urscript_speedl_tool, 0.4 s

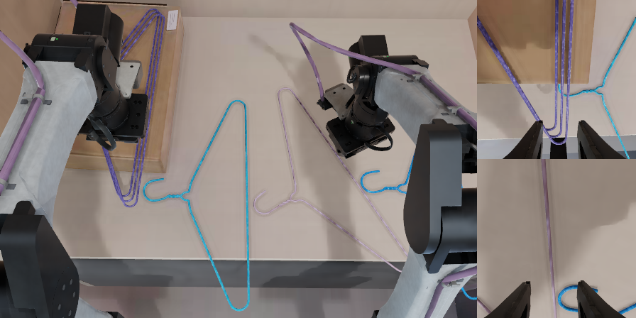R 211 772 343, 0 100 0, 89 0 45, 33. L -182 656 314, 0 99 11, 100 0 -6, 25. Camera 836, 0 93 38, 100 0 0

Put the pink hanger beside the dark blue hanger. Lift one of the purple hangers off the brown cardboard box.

speedl(in_tool([0.008, -0.001, 0.080, 0.00, 0.00, -0.01]), a=5) # right
rq_move(165) # right
speedl(in_tool([0.018, 0.024, 0.069, -0.01, -0.16, 0.01]), a=5) # left
rq_move(188) # left
